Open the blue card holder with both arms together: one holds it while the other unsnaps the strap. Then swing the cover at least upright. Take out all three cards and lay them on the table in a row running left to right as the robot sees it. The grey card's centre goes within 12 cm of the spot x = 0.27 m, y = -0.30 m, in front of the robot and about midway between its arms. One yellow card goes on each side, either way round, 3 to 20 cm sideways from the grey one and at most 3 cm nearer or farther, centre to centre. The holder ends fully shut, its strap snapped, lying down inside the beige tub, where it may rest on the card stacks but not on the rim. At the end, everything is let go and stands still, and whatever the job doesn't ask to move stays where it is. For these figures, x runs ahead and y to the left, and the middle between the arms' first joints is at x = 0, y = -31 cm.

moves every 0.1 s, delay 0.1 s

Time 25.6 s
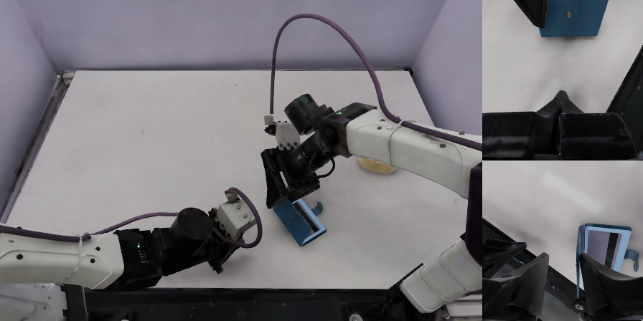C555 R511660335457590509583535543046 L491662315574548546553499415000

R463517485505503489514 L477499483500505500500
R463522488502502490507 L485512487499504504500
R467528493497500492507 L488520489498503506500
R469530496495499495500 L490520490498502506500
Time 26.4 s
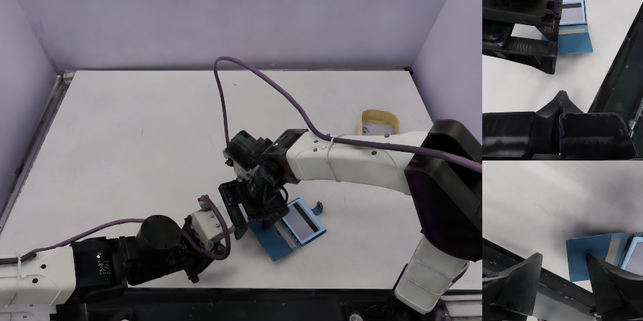C555 R499673326473596503589523540062 L486662311576549544551499414000

R508482499486556488505
R519478500486565487505 L502497499
R534487501487572486512 L514491504502501496500
R544491504490576486509 L527486510503502493500
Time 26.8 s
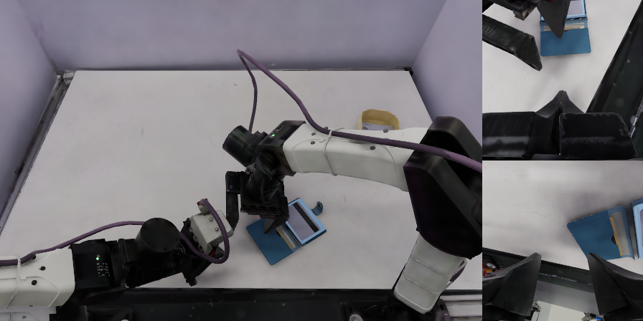C555 R501667326483599502598517488069 L486662310576549543550500413000

R548501504493576486515 L542488519503501494500
R553515499492574485509 L555485527503501493500
R538524497493564486515 L557484530503500492500
R522526499496555488509 L552484530504499490500
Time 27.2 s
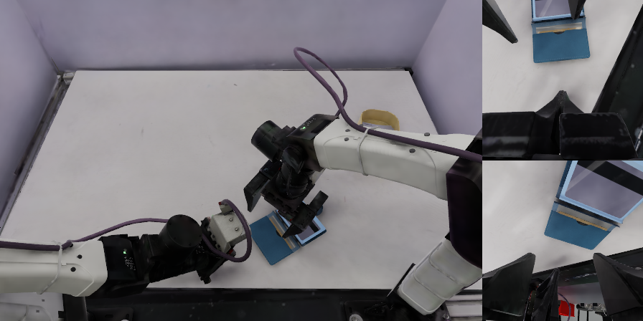C555 R512667328494600504568507427085 L495667313575553540547500412000

R511524497497533491507 L536491524503498492500
R509523493497515492500 L524498518502498495500
R508520492497505494500 L516494514502498496500
R507517493497501494500 L513488512502498495500
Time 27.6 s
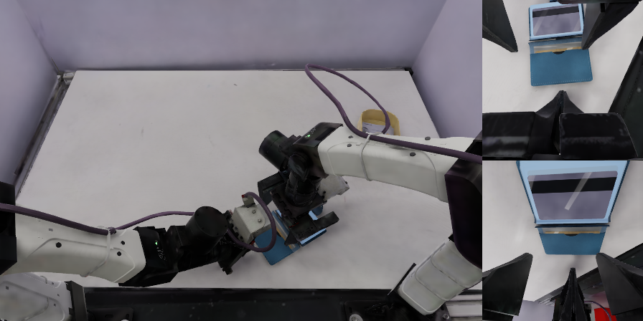C555 R514670328499600503548503412091 L501671317574554541548501412000

R506515493497501495500 L513484512502498494500
R506514493497501495500 L512484511502498494500
R506514493497501495500 L512484511502498494500
R506514493497500495500 L511485511502498494500
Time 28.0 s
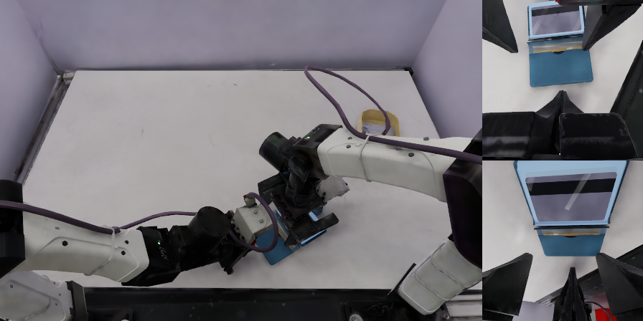C555 R514671328499600503547503412091 L502670317574553541548500412000

R506512494498500495500 L510486510502498494500
R504507496499500496500 L506492506501499496500
R502502499 L502498502
hold
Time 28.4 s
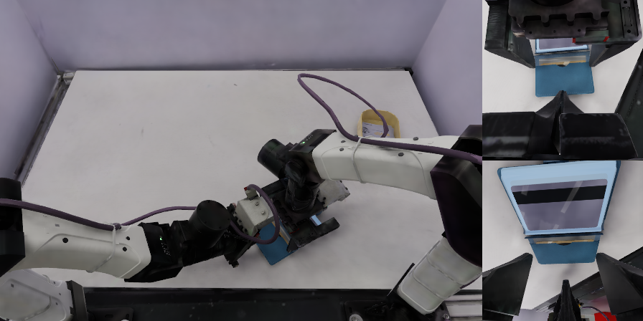C555 R515674326503600501547499412091 L504667320576548543549500413000

hold
hold
hold
R501502502500495501500 L506500504500498498504
R502505505501490501500 L513499507501495496500
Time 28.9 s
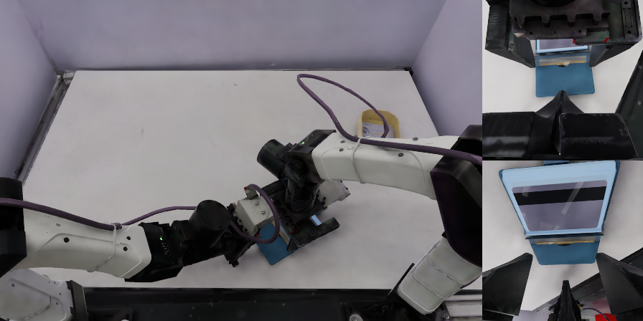C555 R516674326504600501547499412091 L504667320576548543549500413000

R502507504501493501500 L513507506501495497500
R502508503500496501500 L510514504501495498500
R502508502 L504515502501495499500
R502507502 L502512499500496499500
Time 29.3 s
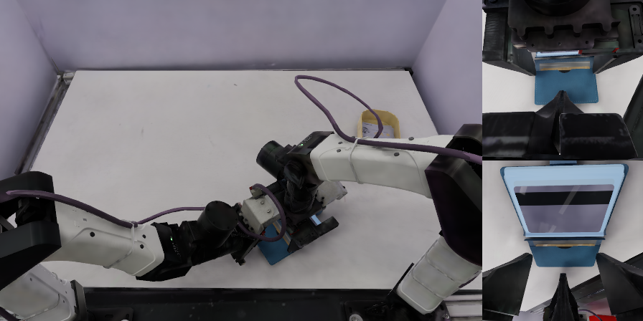C555 R516676326504600501552499414091 L507671322575548546552500415000

R502506502 L501510497
R502505502 L500511497501499498500
R502504502 L497515496
R502504502 L494517495500499501500
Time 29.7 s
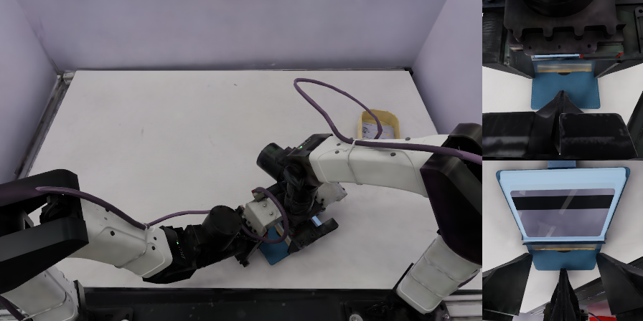C555 R516677326504600501552499414091 L509674323576546547553499415000

R502504501 L492515494
R502503501 L491513494
R502503501 L487516491499499504500
R502502502 L483517489498499505500
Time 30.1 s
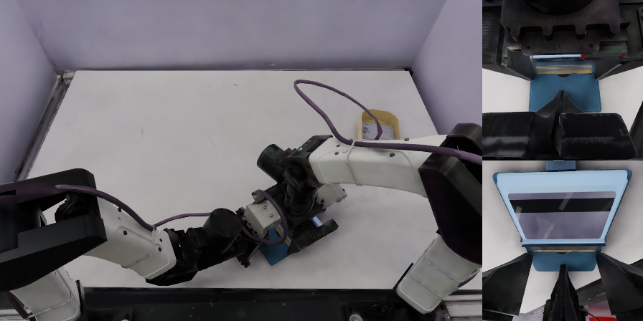C555 R516678326503600501552499414091 L510674323576544547553499415000

R502502502 L483517489498499506500
R502502502 L484517490498500506500
R502503501 L484517491497500506500
R503503499 L484517491497500507500
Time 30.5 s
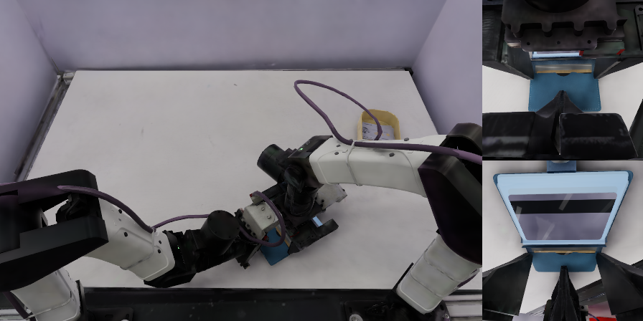C555 R516678327503600502552500414091 L509674323577543548553499415000

R502502499499500500494 L485517491497500507500
R502502499499500500494 L485517491497500507500
R501502499499500500489 L485517491497500507500
R501502500500500500489 L486517492497500507500
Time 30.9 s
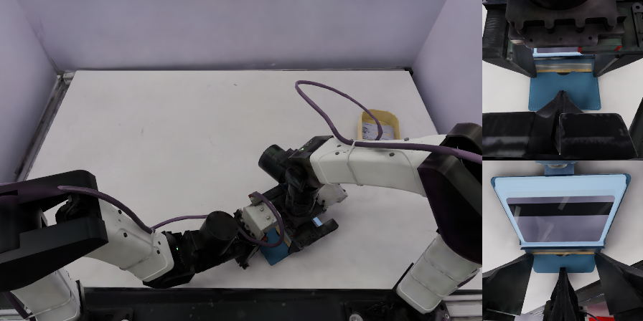C555 R516678326503600501552499414087 L509674322577542548553499415000

R501502500500500500490 L488517493497499507500
R501502500500499499492 L490516495497499507500
R501502499500499499494 L491515496498500506500
R501502499500500499494 L492514496498500506500
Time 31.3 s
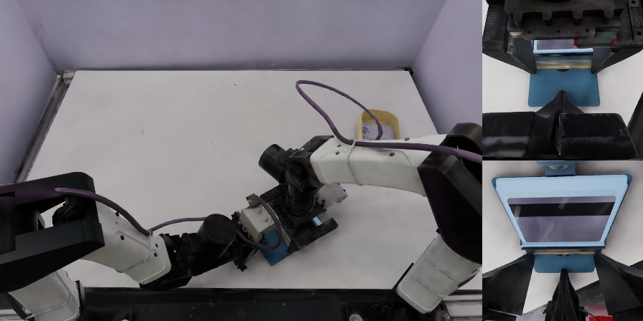C555 R516678326503600501552499414085 L508675322576543548554499416000

R501502499500500499504 L492514496498500506500
L492514496498500506500
L492514496498501506500
L492513496497501505500
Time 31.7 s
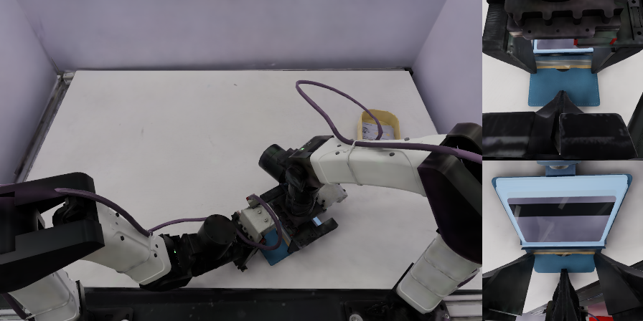C555 R516678326503600501552499414085 L508675322576543549554499416000

R501501500 L492513496497501505500
R502501500 L492513496497501505500
R502501500 L492513497498500505500
R502501500 L492513497498500506500
L492513497498501506500
L492513496498501505500
L492513496498501505500
L492513497498501506500
L493513497498501505500
R503498499499499499500 L492513496498501505500
R505495498498499498500 L491512496498500505500
R505493499 L490513496498501505500
R506490500499499499500 L490513495498501505500
R508489502 L491513495498501505500
R510488503 L492512496498501505500
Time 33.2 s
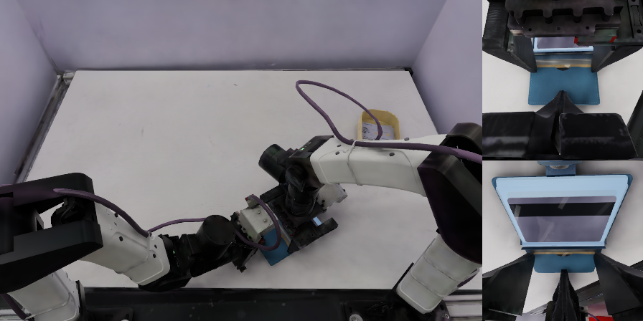C555 R516678326503600501552499415085 L507675321576543549554499416000

R513486504499498498500 L493512496498501505500
R515484504499498498500 L494513496498501505500
R520480506499497497500 L494513497498501506500
R525476507499497497500 L494514498498501506500
